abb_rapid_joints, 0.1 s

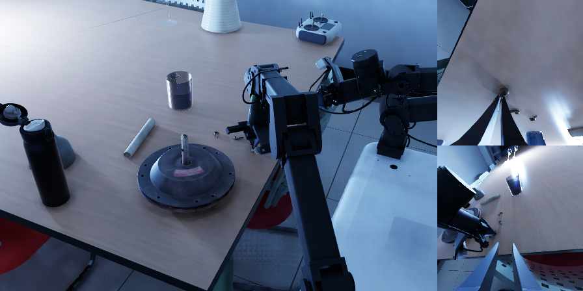R joints 12 15 7 -12 0 25, 239 -255 113, 90 20 -39, 4 -92 -39, 20. L joints -55 151 139 -64 -4 172, 333 -142 13, 16 -16 -97, 71 71 0, 4. Camera -35 769 734, 37 -71 -60, -89 -46 0
T_ROB_R: MoveAbsJ [12.0,15.3,6.8,-12.0,-0.4,24.9], vmax, fine, tool0;
T_ROB_R: g_MoveTo 20.4;
T_ROB_L: MoveAbsJ [-55.2,151.0,139.3,-64.0,-3.7,171.6], vmax, fine, tool0;
T_ROB_L: g_MoveTo 4.3;

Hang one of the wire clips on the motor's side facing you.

T_ROB_R: g_MoveTo 20.5;
T_ROB_L: MoveAbsJ [-55.0,149.1,138.3,-65.4,-3.7,170.2], vmax, fine, tool0;
T_ROB_L: g_MoveTo 0.0;
